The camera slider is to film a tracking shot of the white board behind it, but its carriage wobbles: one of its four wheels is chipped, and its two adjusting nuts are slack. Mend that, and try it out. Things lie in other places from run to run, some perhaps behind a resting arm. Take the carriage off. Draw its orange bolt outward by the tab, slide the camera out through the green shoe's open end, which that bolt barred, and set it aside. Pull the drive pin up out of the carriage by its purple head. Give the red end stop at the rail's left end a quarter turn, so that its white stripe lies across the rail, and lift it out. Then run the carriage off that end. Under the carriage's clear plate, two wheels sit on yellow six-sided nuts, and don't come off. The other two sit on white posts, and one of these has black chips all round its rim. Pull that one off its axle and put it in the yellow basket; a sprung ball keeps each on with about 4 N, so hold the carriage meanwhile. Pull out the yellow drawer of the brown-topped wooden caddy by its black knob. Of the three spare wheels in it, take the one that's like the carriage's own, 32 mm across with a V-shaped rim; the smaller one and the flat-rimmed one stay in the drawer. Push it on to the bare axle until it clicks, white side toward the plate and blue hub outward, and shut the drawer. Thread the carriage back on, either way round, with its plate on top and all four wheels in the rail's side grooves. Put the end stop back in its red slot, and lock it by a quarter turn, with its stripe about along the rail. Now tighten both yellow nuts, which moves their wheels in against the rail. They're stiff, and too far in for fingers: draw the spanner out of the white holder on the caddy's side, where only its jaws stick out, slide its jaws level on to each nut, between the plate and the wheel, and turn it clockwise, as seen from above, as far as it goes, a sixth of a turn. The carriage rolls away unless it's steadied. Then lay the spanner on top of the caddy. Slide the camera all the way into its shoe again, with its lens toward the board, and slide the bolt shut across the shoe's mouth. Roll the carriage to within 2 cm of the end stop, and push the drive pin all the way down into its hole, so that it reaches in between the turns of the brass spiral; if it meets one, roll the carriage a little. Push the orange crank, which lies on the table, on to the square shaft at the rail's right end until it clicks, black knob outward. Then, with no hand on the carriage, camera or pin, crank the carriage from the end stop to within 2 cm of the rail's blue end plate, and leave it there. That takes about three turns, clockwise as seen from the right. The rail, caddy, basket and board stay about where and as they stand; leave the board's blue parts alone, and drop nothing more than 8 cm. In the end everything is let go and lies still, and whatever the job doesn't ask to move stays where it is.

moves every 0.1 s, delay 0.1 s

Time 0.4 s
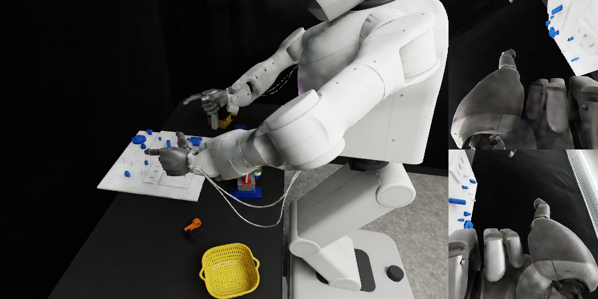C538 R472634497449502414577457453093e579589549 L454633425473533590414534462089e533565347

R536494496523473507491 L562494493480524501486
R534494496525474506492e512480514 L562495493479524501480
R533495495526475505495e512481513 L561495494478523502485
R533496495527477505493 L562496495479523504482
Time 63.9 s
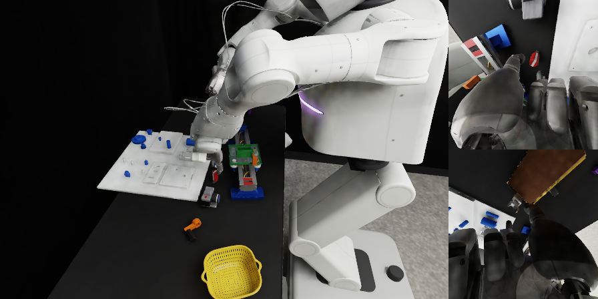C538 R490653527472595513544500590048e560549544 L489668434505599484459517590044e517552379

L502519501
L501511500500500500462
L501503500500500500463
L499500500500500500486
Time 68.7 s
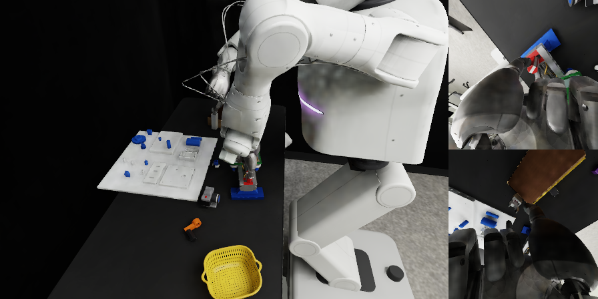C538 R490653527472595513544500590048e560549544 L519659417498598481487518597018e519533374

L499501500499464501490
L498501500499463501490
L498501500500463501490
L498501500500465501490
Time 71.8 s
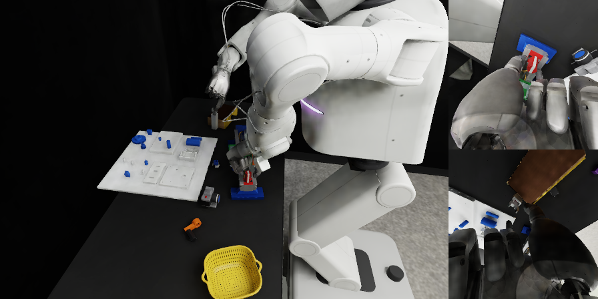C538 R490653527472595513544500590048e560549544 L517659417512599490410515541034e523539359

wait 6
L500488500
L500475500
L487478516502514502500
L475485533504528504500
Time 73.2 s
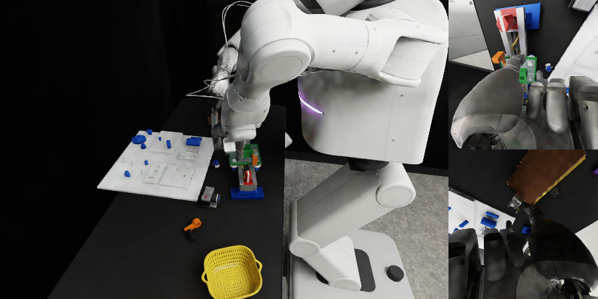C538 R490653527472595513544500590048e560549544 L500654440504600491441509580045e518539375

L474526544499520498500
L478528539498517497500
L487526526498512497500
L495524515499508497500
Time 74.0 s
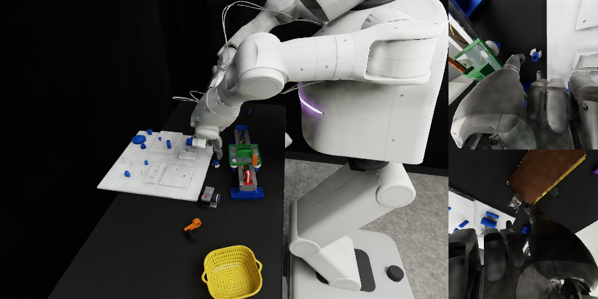C538 R490653527472595513544500590048e560550544 L489668458505599487467514593047e518558397

hold
R497508501500499500482 L500512501500500500489
R494515502500499500482 L501523502501500500489
R495519501500499500488 L504524502500501500493
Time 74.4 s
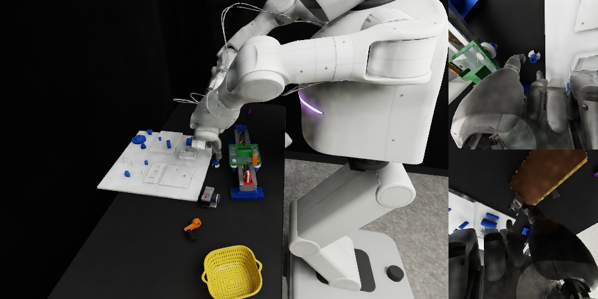C538 R488655527471595514543500590035e559551544 L489672458504599488466513593041e518560398

R497521501500499500494 L502522502
R499513500500499500474 L502513502500500499466
R500503499500500500477 L503504501500500499467
L500500500500500500488
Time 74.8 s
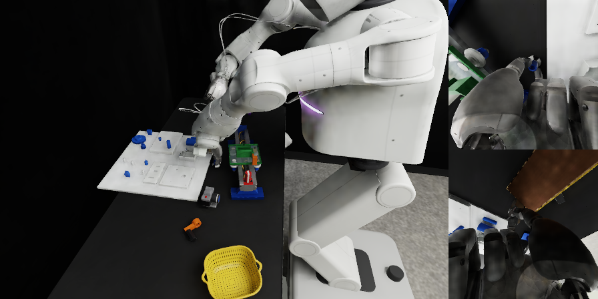C538 R487662528471595513542500591004e556557541 L489679458505599487467514593016e521567401

L500500500500500500488
L500500500500500500488
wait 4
R500492500 L500487500
R500484500 L500474500
R499477500 L498470484498495502490
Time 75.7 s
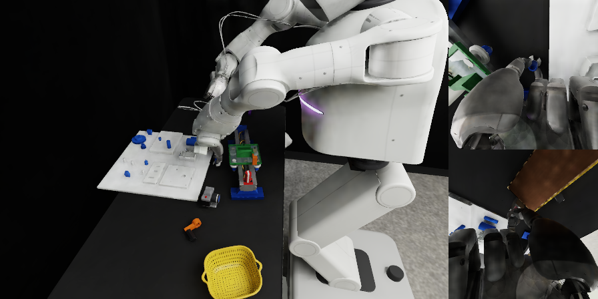C538 R487659528471595513542500591004e557555542 L490675458505599487467514593016e519564399

R500472500 L501472469496491504490
R499467501 L501477451495489504490
R499465501 L502481440496489503490
R499465497498506501499 L502484436497489503490
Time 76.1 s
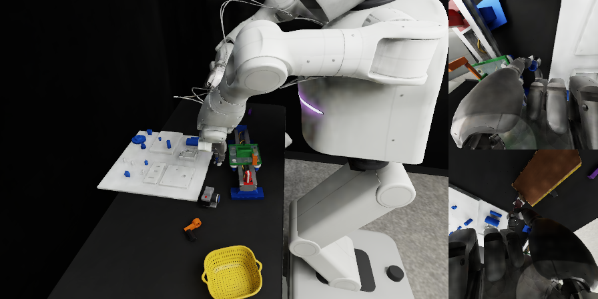C538 R487645528471595514542500591004e561545545 L492664439503598481453518587016e517547385

R499466494497512503499 L503486437497490502490
R497474477494524503499e513475503 L504489436498490502490
R496481462491534503499e509480500 L504490436499489502490
R495487451491535498499 L504491436499489501490
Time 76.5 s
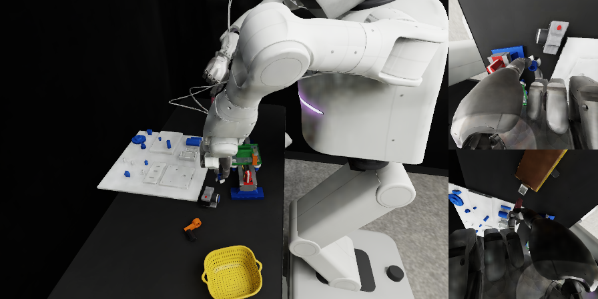C538 R486635520472595515566508575004e565537546 L494660414503597478442520579016e520538368

R494491444491535494499 L504491437500489501490
R495494437492531488499 L505492437501489501490
R495496434492527482499 L505493436501489500490
R494497432494522479499 L506495437502489500490
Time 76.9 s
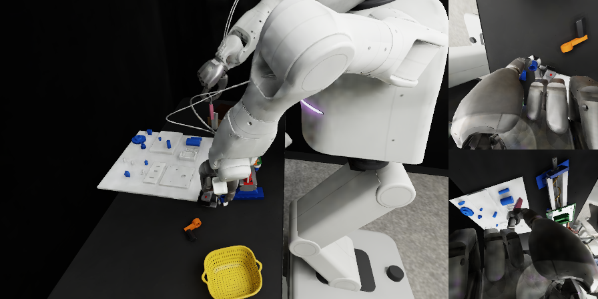C538 R484631496493599512595503531004e560535539 L497657386506597478430520569016e529532350

R494497432495517476499 L506496437503489500490
R495497434497510477499 L506497436504489500490
R496497438498505479499 L505498436504488500490
R497497452498503484499 L506503440505487500490
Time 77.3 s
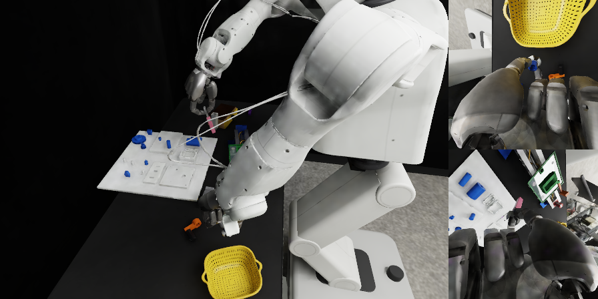C538 R481629468529595504595470509004e546539521 L500655358510598484420518557016e541532336

R498497463499501489499 L506506443506486500490e525516478
R499498481499500495499 L505517463505490500490
R500500494e499509502 L503526484504493500490
Re500509506 L504530494502497499490
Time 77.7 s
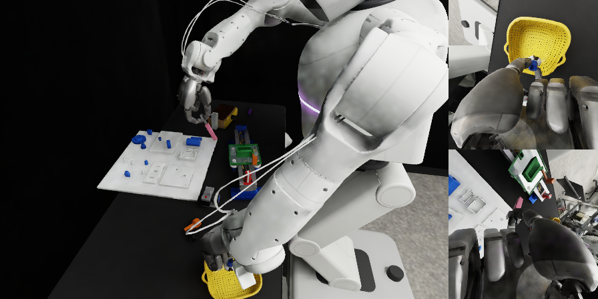C538 R480628455542591502590458508004e541543509 L501660338512599493411514543016e547539329

L503531499
L502529501
L502527500
L503516500500501500524
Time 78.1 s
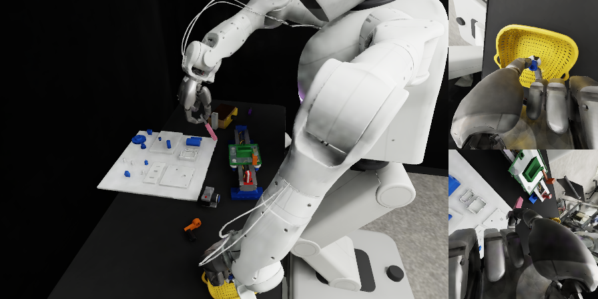C538 R480628456542591502590458508004e541545510 L501674337512599494410514542016e541549334

L503505501500501500524
L499500500500500500517
hold
hold
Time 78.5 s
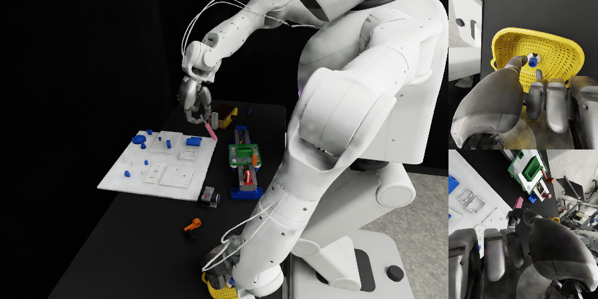C538 R480628455542591502590458508004e541545510 L501675337512599494411514543034e540551335

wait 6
L500485500
L500470500
L497462507
L497460516
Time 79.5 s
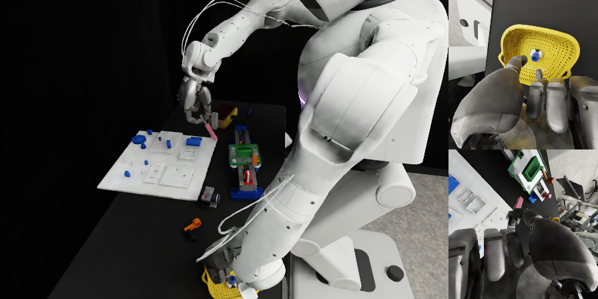C538 R480628455542591502590458508004e541545510 L502667338514599494411515543034e543544332

L496467536496508500500
L495474555493515499500
L495478561491519500500
L497482561489521501500
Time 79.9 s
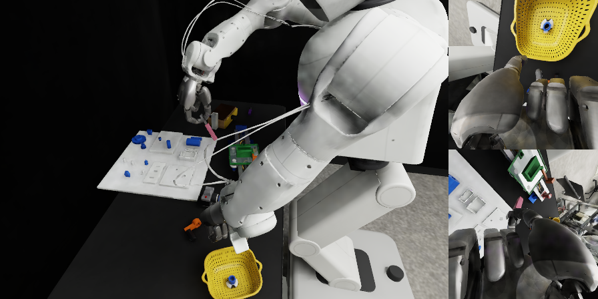C538 R480628455542591502590458508004e541545510 L502653359513598482421521557034e543531335

L497484562488522503500
L497485562487522504500
L498486562487523506505
L498487563487524508505
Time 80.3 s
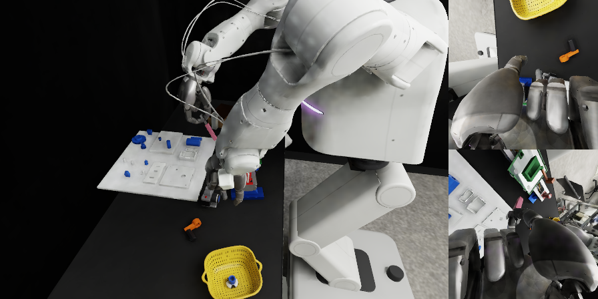C538 R480628455542591502590458508004e541545510 L501647387497592462442529576036e531523352

L498489563488523509500
L498490563488523511500
L498490563489524513500
L498490564491525514500
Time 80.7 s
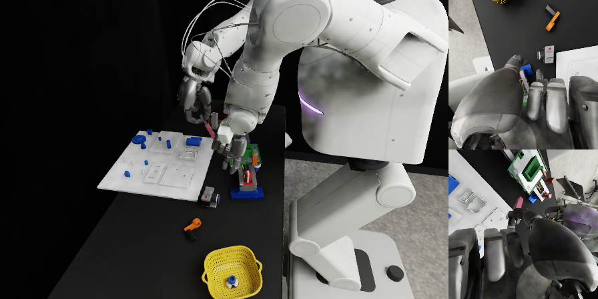C538 R480628455542591502590458508004e541545510 L500642411471583453462536585038e523519374

L497491564493524515500
L496493563494524516500
L495495559495521514500
L494496555497518512500
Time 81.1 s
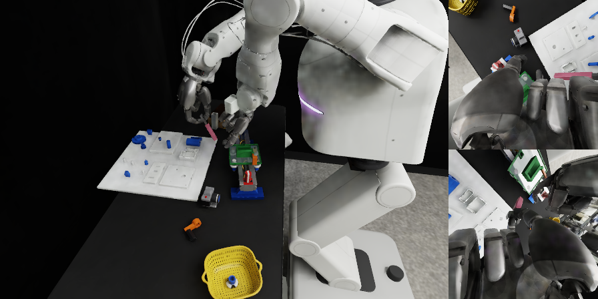C538 R480628455542591502590458508004e541545510 L498638441435566462487540591038e522521398

L492501539499510506500
L491505524e493519500
L495504511e493515492
L499502501
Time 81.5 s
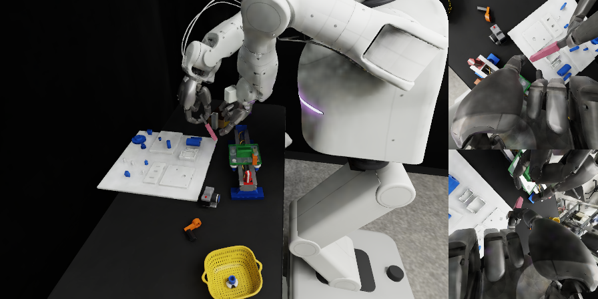C538 R480628455542591502590458508004e541545510 L495639454428562468494540591038e522525406

hold
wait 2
L494505498
L487511496
L486512495500500501491
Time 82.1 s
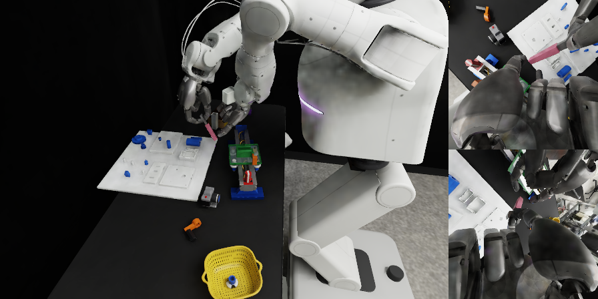C538 R480628455542591502590458508004e541545510 L492640453428562468493540592038e521527405

L487512496500500501491e493518488
L493507498500500500467e494514488
L499503497500499500471
L500499500500500500492
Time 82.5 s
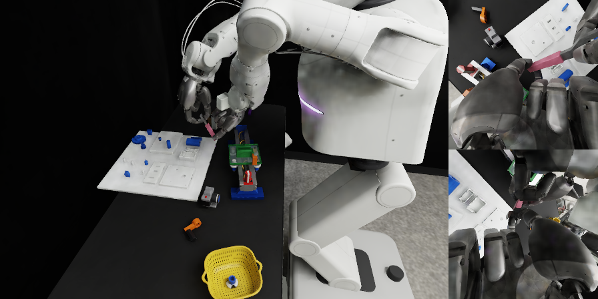C538 R480628455542591502590458508004e541545510 L488644451428561467493540591012e519532403

L499499501500500500492
L499500501500500500492
hold
hold
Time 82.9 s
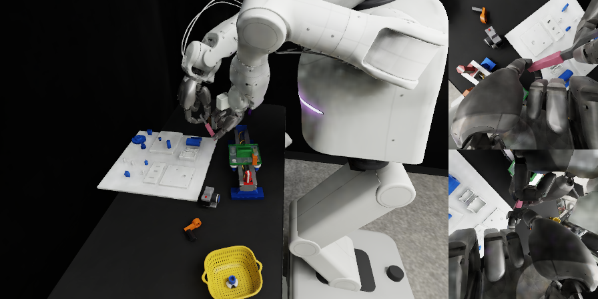C538 R480628455542591502591458508004e541545510 L488644451428561467493540591012e519532403

hold
hold
R500500500500500500527
R500500500500500500527
R500500500500500500515
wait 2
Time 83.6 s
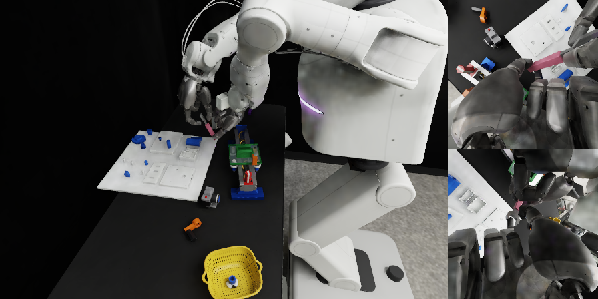C538 R480628455542591502591458508026e541545510 L488644452428561467493540591012e519532403

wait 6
R495491504499500499500
R490481508498501499500
R489485514491505496519
R491492517484509491519
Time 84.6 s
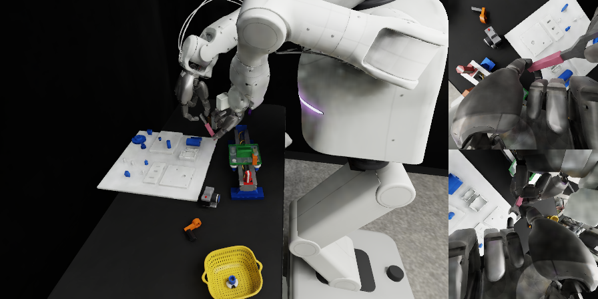C538 R477623458545589494589456508035e541546512 L488644452428561467493540591012e519532403

R492496520482510491531
R492498520481510493525
R492499522482509495512
R492498522484508496500
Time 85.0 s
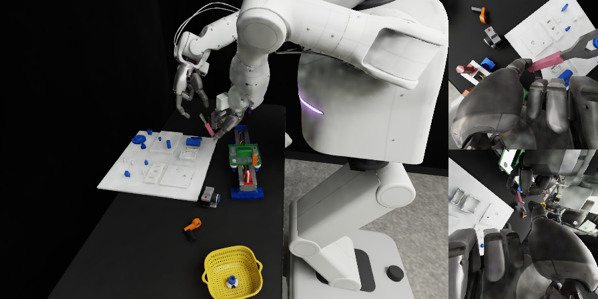C538 R473621466551579467585449509066e543551518 L488644452428561467493540591012e519532403

R495499513492505498500
R499501504
hold
hold
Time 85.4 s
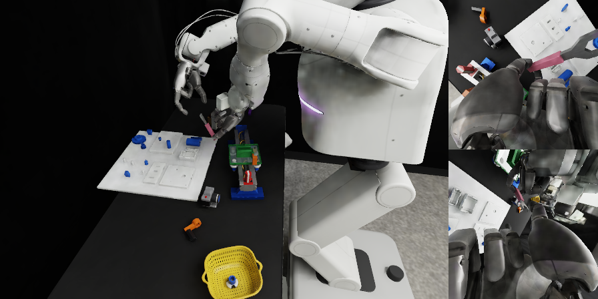C538 R472621470551574456585448510068e544554521 L488644452428561467493540591012e519530402

hold
L510485499
L520470498
L535469498504497493492
L550473498508494484492e501482464
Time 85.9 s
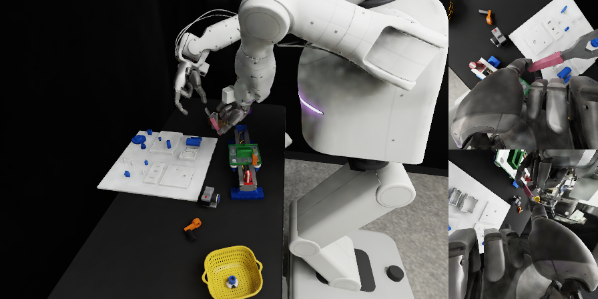C538 R472621470551574456585448509068e544554521 L498635451432566468494538592012e520526397

L557490498511491477492e497499460
L560506498513488472492
L560512502515486471492
L558512505515485471492
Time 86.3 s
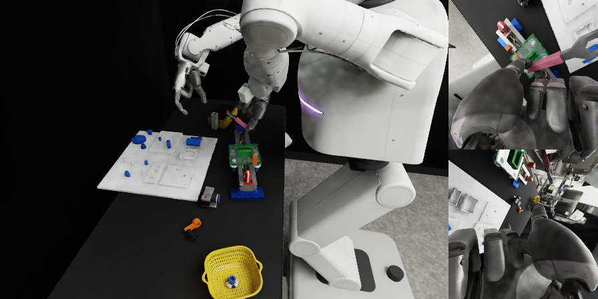C538 R472621470551574456585448509068e544554521 L525635451469592475490523597012e519529383

L552510507515483471492
L546507510515481472492
L537509511514480473492
L530513512514478474492
